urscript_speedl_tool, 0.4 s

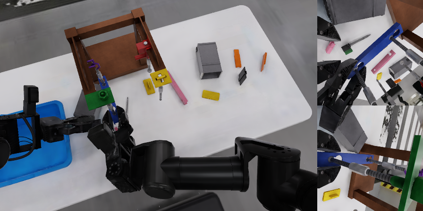R -144 698 235, -24 47 85, 91 -20 37, 27. L -210 710 209, 74 59 34, 67 -59 -45, 37. Camera 817, 0 94 35, 100 0 0

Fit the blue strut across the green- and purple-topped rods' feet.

speedl(in_tool([0.005, -0.002, 0.001, 0.00, 0.01, 0.00]), a=5) # right
rq_move(151) # right
speedl(in_tool([0.000, 0.000, 0.000, 0.00, 0.00, 0.00]), a=5) # left
rq_move(165) # left
